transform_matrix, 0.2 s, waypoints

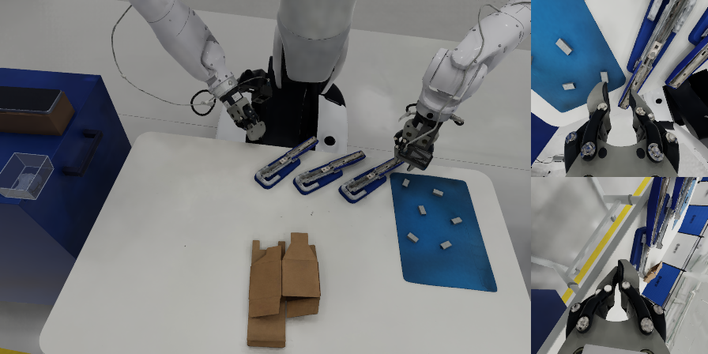R 278 -140 31, 48 61 -63, 38 50 78, 0. L 366 240 66, 19 -12 -97, -51 -86 1, 28. Camera 926 -90 729, -59 -2 -81, -7 100 3
right matrix: -0.790 0.381 0.481 0.278 0.613 0.500 0.611 -0.140 -0.007 0.778 -0.629 0.031; gripper: 0.000
left matrix: 0.839 -0.509 0.192 0.366 -0.494 -0.861 -0.123 0.240 0.228 0.008 -0.974 0.066; gripper: 0.028

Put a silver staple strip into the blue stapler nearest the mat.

right matrix: -0.788 0.384 0.482 0.274 0.616 0.498 0.610 -0.143 -0.006 0.778 -0.629 0.031
left matrix: 0.851 -0.489 0.194 0.375 -0.476 -0.873 -0.109 0.256 0.223 0.000 -0.975 0.063; gripper: 0.027
